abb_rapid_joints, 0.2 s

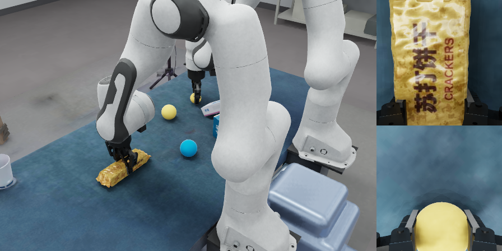R joints -2 23 5 -132 -6 155 99, 523 -220 24, 0 -1 -100, -69 73 -1, 36. L joints 3 16 1 -146 1 160 49, 445 284 23, -3 1 -100, -100 1 3, 41. Camera -287 849 836, 51 -63 -58, -78 -62 0
T_ROB_R: MoveAbsJ [-1.8,23.3,4.6,-132.0,-5.7,155.1,99.3], vmax, fine, tool0;
T_ROB_R: g_MoveTo 36.4;
T_ROB_L: MoveAbsJ [2.9,15.5,1.2,-145.9,0.5,159.9,49.4], vmax, fine, tool0;
T_ROB_L: g_MoveTo 41.2;

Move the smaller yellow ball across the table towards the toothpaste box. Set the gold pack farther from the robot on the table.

T_ROB_R: MoveAbsJ [-2.7,22.9,5.2,-133.3,-5.2,156.2,97.5], vmax, fine, tool0;
T_ROB_R: g_MoveTo 7.9;
T_ROB_L: MoveAbsJ [3.4,15.0,0.4,-147.2,-0.9,162.4,49.9], vmax, fine, tool0;
T_ROB_L: g_MoveTo 80.9;
